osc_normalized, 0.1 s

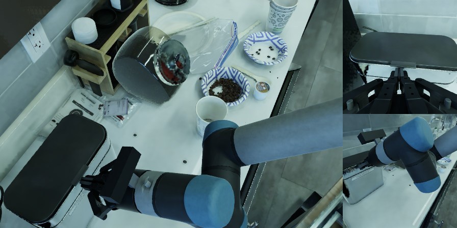R 465 552 212, 74 43 -51, 50 -86 0, 1. Camera 194 566 834, 40 -34 -85, -65 -76 0

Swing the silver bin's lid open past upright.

[0.011, 0.005, 0.014, 0.000, 0.000, 0.000, 1.00]
